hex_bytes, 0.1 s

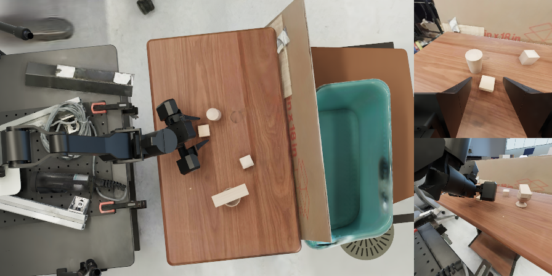R -31 1496 190, 76 58 30, 36 0 -93, 56. Camera 1533, -1 99 11, 100 1 0

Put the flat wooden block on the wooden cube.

7D77FB836800800800553
